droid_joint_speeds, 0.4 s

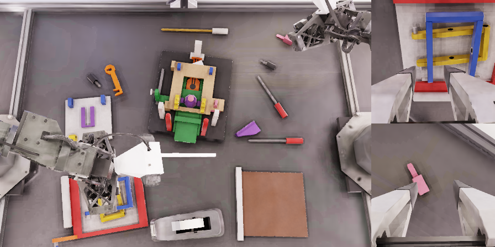R joints -56 -10 50 -35 17 31, 305 -297 96, 57 19 -80, 51 -84 16, 35. L joints -12 -3 31 1 65 -22, -61 168 102, 2 5 -100, -99 -15 -3, 27. Camera -161 14 798, 30 -2 -96, -1 -100 1

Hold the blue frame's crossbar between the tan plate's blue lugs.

[-0.16, 0.04, -0.05, 0.96, 0.03, -1.22, 0.42, 0.00, 0.00, 0.00, 0.00, 0.00, 0.00, 0.57]
